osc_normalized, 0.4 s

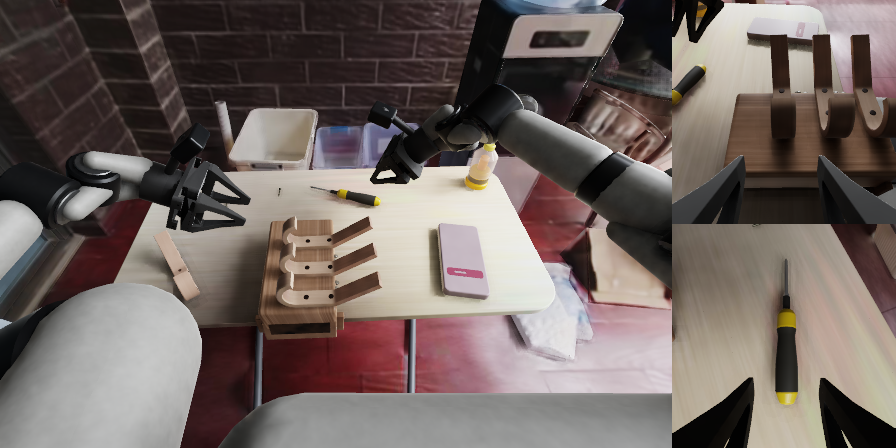R 610 -24 89, 23 63 -74, 94 -34 0, 42. L 444 211 144, 3 -89 -46, -100 -4 1, 45. Base. Camera 65 58 497, 70 1 -71, 0 -100 -1

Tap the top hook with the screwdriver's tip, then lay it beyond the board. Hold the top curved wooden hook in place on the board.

done
